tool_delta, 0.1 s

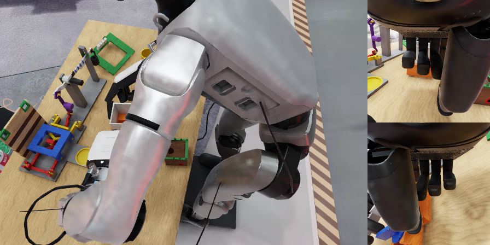R -152 670 399, 4 60 -80, -100 0 -5, 85, tips 9 62 196, -10 205 193, -14 79 131, -32 79 122, -51 87 115. L -120 657 270, 53 84 8, -12 17 -98, 89, tips -47 -63 182, -70 -209 178, -50 -79 119, -66 -78 108, -83 -83 96. Camera 879, 0 87 49, 100 0 0

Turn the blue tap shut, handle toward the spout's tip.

R500500500500500500452t500499500i500499500m500500500 L497494497501499500505t500499500i500501500m500500500
